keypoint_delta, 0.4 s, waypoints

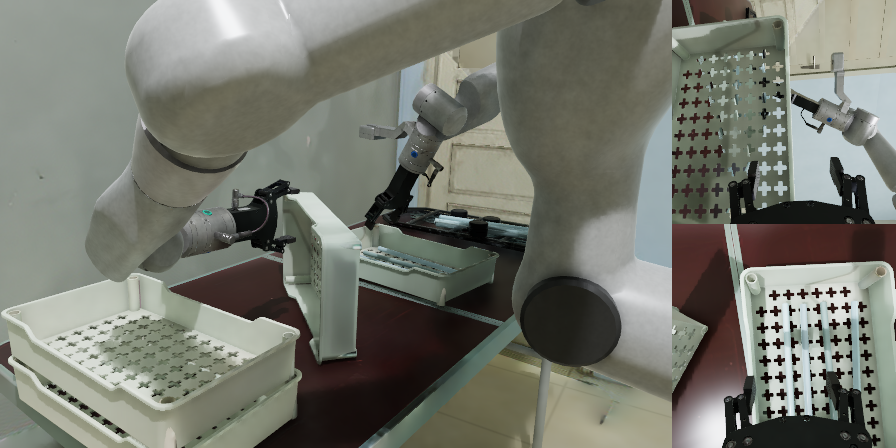R 97 283 1073, -35 87 36, 72 0 70, 70. L -75 211 819, 59 9 80, 10 -99 4, 70. Camera 411, 0 26 96, 100 0 0

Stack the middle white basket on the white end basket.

R500501500497499498504499504 L545511559497489500499499504
